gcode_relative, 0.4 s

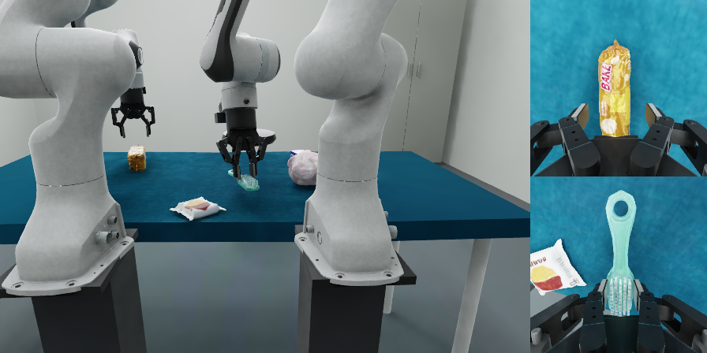R 233 -59 82, -23 -6 -97, 36 -93 -3, 30. L 608 317 111, 0 -1 -100, 23 -97 1, 70. Camera -626 -64 339, 95 -5 -30, -5 -100 0

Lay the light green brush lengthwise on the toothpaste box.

T1 G91 G1 X-0.1 Y-1.0 Z-0.3 A-0.1 B-0.3 C0.2 S0.1
T2 G91 G1 X-0.1 Y0.3 Z-0.2 A0.0 B0.0 C0.0 S69.8
